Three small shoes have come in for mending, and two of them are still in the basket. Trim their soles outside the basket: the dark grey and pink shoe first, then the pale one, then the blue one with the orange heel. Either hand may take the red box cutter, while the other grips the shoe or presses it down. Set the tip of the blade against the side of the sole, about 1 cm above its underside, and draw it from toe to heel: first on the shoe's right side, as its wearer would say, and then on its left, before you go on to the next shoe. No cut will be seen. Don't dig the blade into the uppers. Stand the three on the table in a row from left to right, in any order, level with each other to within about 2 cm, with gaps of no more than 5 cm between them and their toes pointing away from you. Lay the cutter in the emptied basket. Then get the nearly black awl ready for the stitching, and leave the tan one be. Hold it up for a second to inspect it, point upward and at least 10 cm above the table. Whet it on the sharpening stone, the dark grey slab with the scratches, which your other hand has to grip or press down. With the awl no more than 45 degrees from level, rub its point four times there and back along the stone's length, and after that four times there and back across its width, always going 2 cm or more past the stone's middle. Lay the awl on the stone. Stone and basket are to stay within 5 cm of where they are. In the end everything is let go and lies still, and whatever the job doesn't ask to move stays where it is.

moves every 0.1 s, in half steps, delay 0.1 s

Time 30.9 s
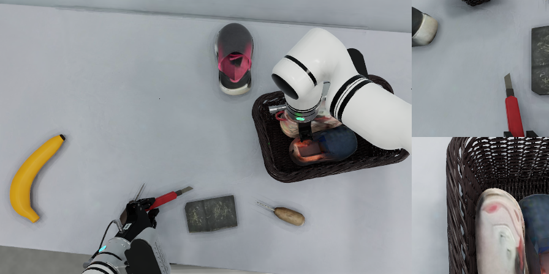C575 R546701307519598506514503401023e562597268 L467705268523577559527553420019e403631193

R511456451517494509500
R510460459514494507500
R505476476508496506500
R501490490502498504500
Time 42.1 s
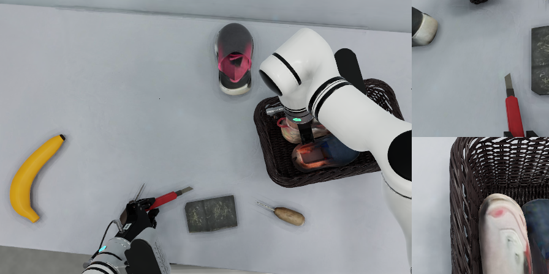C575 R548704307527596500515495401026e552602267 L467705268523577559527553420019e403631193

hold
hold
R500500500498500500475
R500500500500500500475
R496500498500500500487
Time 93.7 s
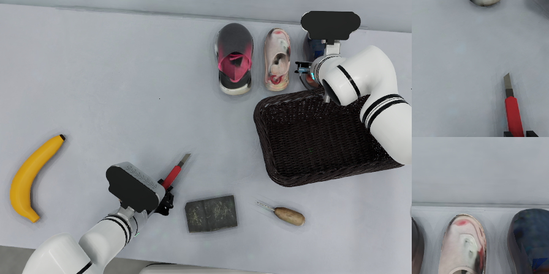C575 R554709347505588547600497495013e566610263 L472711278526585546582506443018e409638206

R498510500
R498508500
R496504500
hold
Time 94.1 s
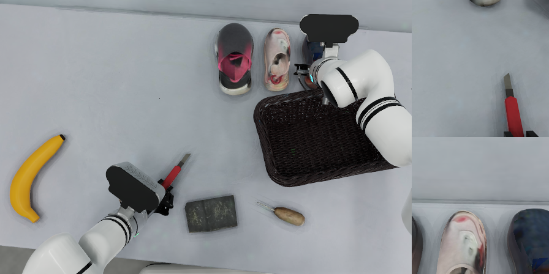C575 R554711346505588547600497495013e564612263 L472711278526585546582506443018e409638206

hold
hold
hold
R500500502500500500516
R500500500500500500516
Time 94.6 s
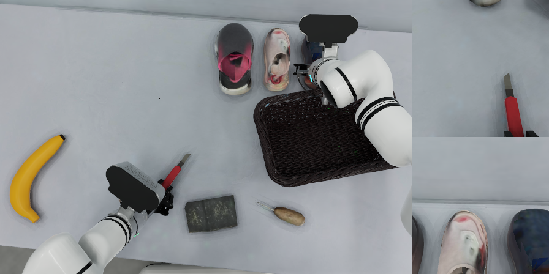C575 R553711347505588547600497495013e564612263 L472711278526585546582506443018e409638206

R500488498500500500512 L500496500
R500478498 L500494500
R506450496500498500500 L500486500
R506426492 L502480500
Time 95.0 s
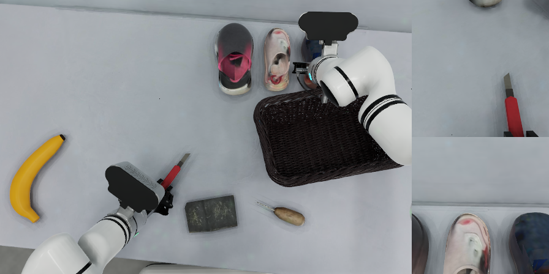C575 R551706346504588547600499495026e569608264 L472710278526585546582506443018e409637208

R497418484500484496500 L510474507500510498490
R484422473500472496500 L515470513500518498490
R465440456498458498500 L521466523502526498490
R459458444496448496500 L530466526500532498490
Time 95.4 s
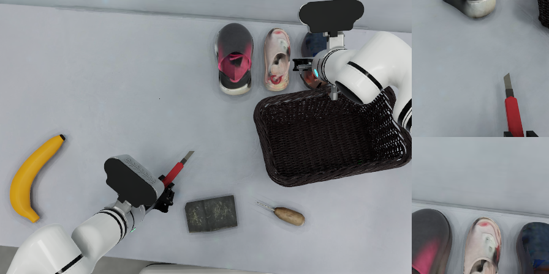C575 R547692341497588547599497511026e580599264 L474705280531585543577505436018e406635213

R452470439496446498500 L530466530500536498490
R450474441496444498500 L528466530502538498490
R451476443496444498514 L526468529502536498490
R451476445496446500514e517496489 L526470529502534496490
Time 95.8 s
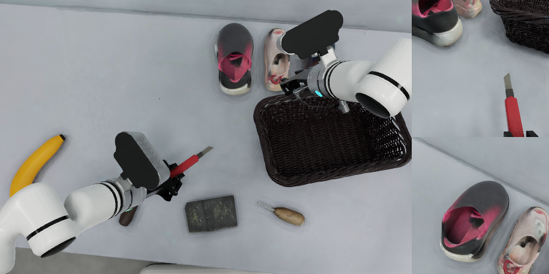C575 R535685327479590537582495557031e588593261 L481698285544584532555503416018e400626231

R451476445496446500509e512500493 L526470529500534496490
R454482441494446498500 L526470529500534498490
R450480441494446498500 L528466532502534496490
R446476441496446498500 L530466530500534496490
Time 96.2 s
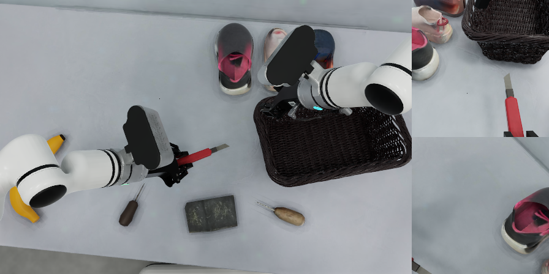C575 R525681316468591525555497583040e589592260 L486693289552583521533502406018e399617243

R444476439496446498500 L530466530500532496490
R440476435496446498500 L534464528500532496490
R449480447496454498500 L529470522498528496490
R457484458496462498500 L529476516498522496490
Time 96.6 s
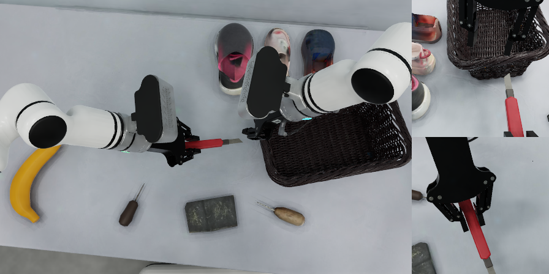C575 R514677303463592508518498598040e585590263 L491686295557582507509503400018e405611253

R472488474498474498500 L521484509498516498490
R479490481498482500500 L516488505500512498490
R491496490498492500500 L510494501
R496500496 L506498500
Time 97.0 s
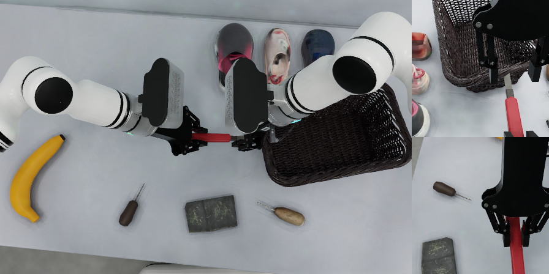C575 R509674298463593500499500600040e581590265 L494683298559581501499502400018e410609258

hold
hold
hold
hold
hold
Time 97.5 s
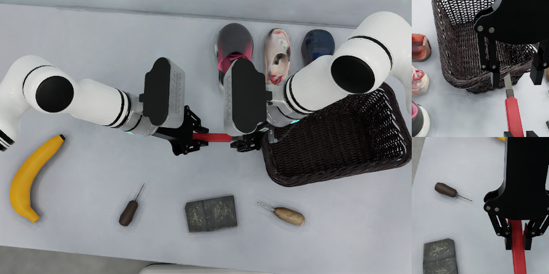C575 R508674297463593500500500600040e581590265 L494683298559581501498502400018e410609258

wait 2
R494514500
R488526501500502498500
R484532501
R482532501
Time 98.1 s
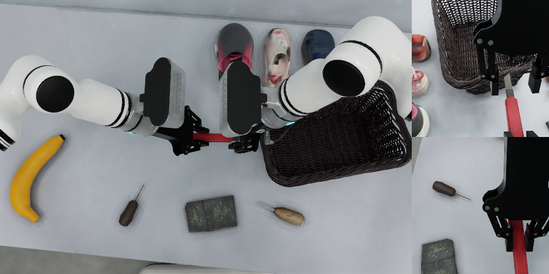C575 R507678298463593500501500600040e579592265 L495683298559581501498502400018e411609258

R488526501
R492520498
R494516500
R496514500
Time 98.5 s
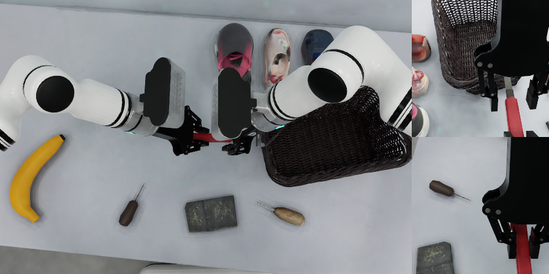C575 R505682298463593500500500600040e576594266 L495683298559581501498502400018e411609258

R496512500
R498510500
R500506500502500500460
R500504502502500500460
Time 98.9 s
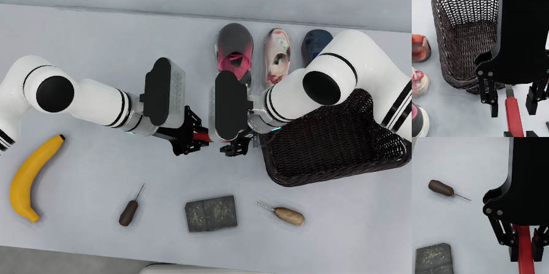C575 R504684298463593500500500600033e575596266 L495683298559581501498502400018e411609258

R500500500500500500474
R502500500500500500486
R502500502500500500486
R502500502500500500486
hold
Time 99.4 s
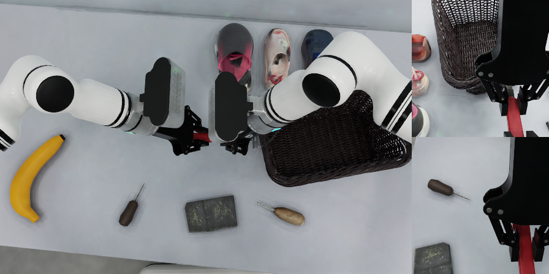C575 R504685298463593500500500600016e575596266 L495683298559581501498502400018e411609258

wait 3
L500500500500500500521
L500500498500500500521
R508500500 L490488499500500500517
R514500499 L480478499
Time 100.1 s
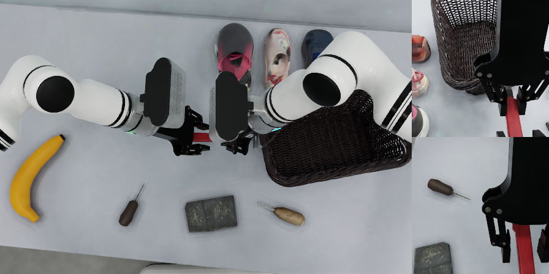C575 R504685298463593500500500600016e576596266 L495683297559581500498502400036e410609258

R532500500 L462474494500490500500
R548500503500502500490 L451474481500484500500
R573500510500508502490 L433500460502472498500
R587500515498508502490 L427522444502460496500
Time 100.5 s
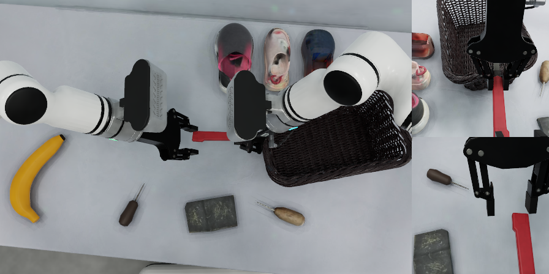C575 R514685299463593501501499600016e583595263 L487677293560579508510503401038e399608248

R603500520498510502490 L415544427500454498500
R608498524498514502490 L417546423502448496500
R614500523498516502490 L417548417502444496508
R609500522500514502490 L419548413502442496508
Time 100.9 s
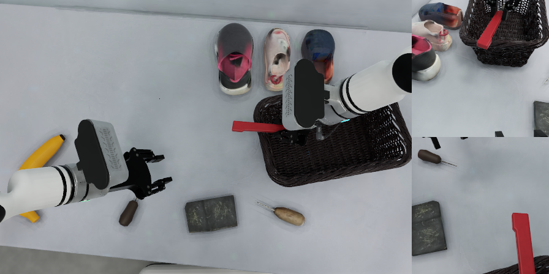C575 R532684303462592503507500600016e592595257 L473684280557578528541503409039e387610223

R597516516498514500490 L420546409500440494506
R585530511498514500490 L422546404498438492500
R560550500498512500490 L426542406498440494500
R542566492498510498490 L430538408498444496500
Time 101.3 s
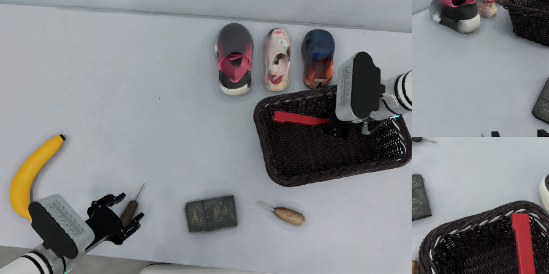C575 R553690306462592507517499599016e598598252 L455694261541575553578502437046e394612179

R521572489498506498490 L446532429498456496500
R512570491 L461528446498470498500
R502560494 L478518471500484500500
R498552494500504500490 L489516483500490500500
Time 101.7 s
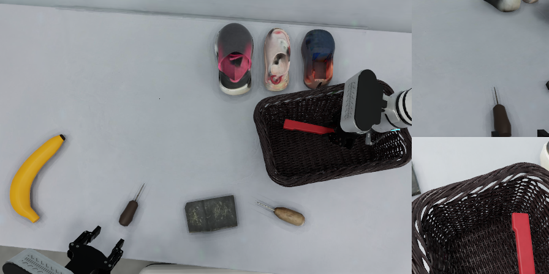C575 R557702305463593507519500598016e597604251 L447699251529574560590500456046e406606160

R496542496 L498512494
R498536496 L500510496
R496530500 L500506498
R494526500 L502506500
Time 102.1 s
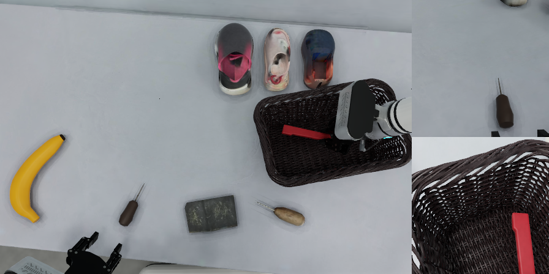C575 R558710305464593508520500598016e594609251 L446702249527574561591500459046e408607159

R492518500 L502506500
R492514500 L502504502
R494512502
R494510502 L502502500
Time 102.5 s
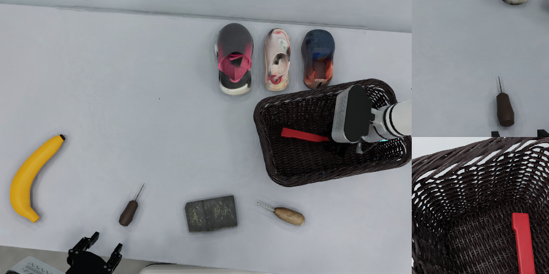C575 R558714304464593508520500598016e591612251 L446703249527574561591500459046e408607159

R492508502
R492510502 L502502500
R494506502
R494500502
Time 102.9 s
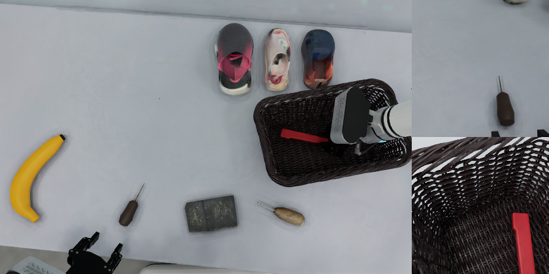C575 R558716304464593508520500598016e590613251 L445703249527574561591500459046e408607159

R494498502
R494498502
R494498502
R494500502
R496500502
hold
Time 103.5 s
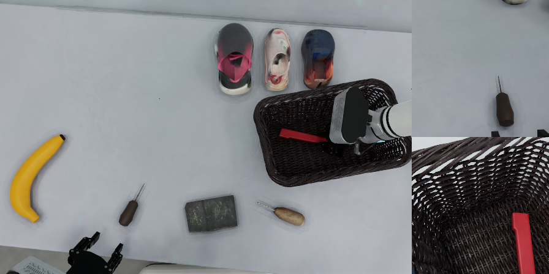C575 R557716304464593508520500598016e590613252 L446703249527574561591500459046e408607159

hold
hold
R500500500500500500516
R500498500500500500516
R500484500500500500513 L502504506
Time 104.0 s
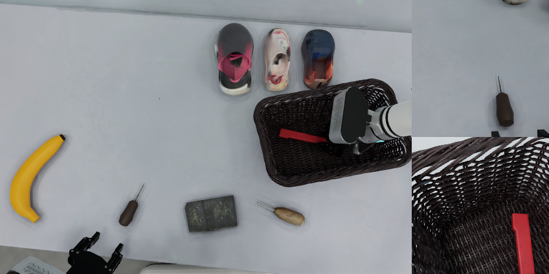C575 R557716305464593508520500598022e590613252 L446703249527574561591500459046e409608160

R500468500 L507510512
R506440498 L510516525
R508420498 L512520535
R510410499 L517522543
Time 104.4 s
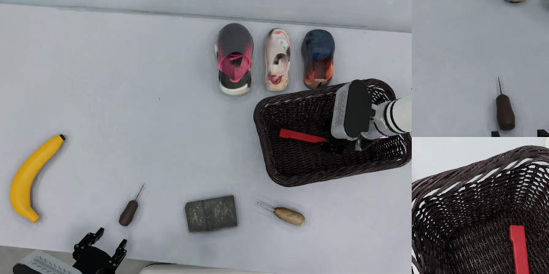C575 R556707305463593508521500598030e594608251 L447706252527575561591500458046e410612161

R508410500 L519526545
R506426502 L516528541
R506444502 L516528537
R506462500 L510526525
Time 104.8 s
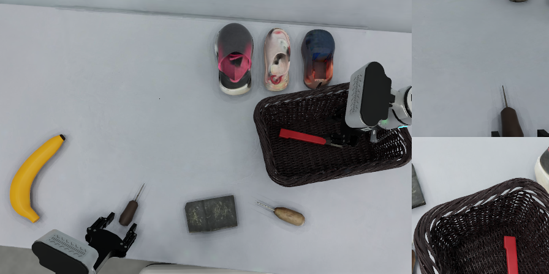C575 R556691305463593508521500598030e601598249 L451712260527574561591500458046e414621166

R504472500 L507520518
R504484498 L503514510
R502490500 L500510508
R502494498 L498508506
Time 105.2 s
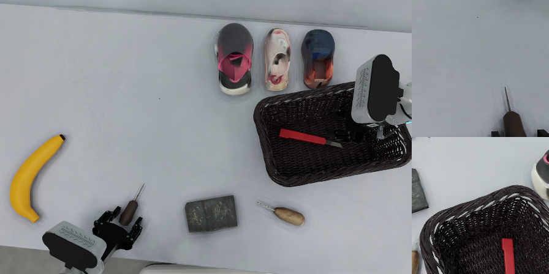C575 R557686305463593508520500598030e602595249 L452716263528574561591500458046e415626169

R502494498 L500506504
R502494498 L500504504
R502496498 L500504504
hold
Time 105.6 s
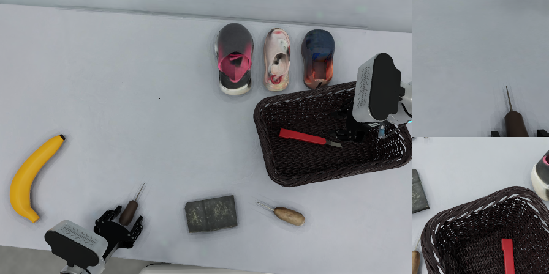C575 R557685305463593508520500598030e602594249 L453717264528574561591500459046e415626170

hold
hold
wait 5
L498500498500500500460
L498500498500500500460
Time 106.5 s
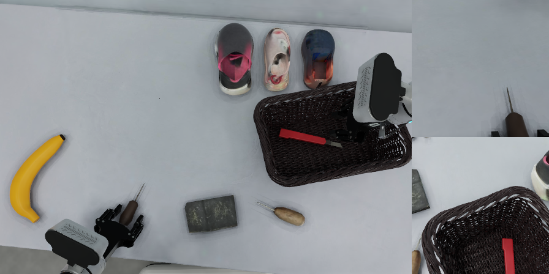C575 R557685305464593508520500598030e602594249 L453717264527574561591500459040e415627170

L500500498500500500467
L502500500500500498474
L500500500500500498474
L500500500500500500474
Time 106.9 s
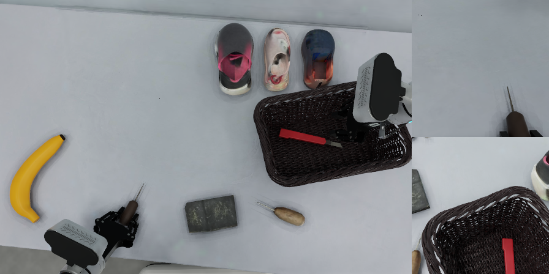C575 R557685305464593508520500598030e602594249 L452718264528574561591500459027e415627170

R492500494498506502500 L502490500
R485502491494512502500 L502480500
R473506480490524503500 L498460506504500498490
R460506470486534503500 L497446510506500496490
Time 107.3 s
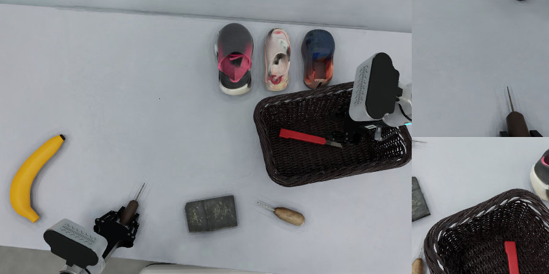C575 R555685303463593508529504596030e603594249 L453714264528574561591500458027e414625169

R454502465486534505500 L496420528519502489490
R456500469488532505500 L497400542533502484490
R460498470488528503470 L495394552541504482490
R464494472488526503470 L497392556545504477490
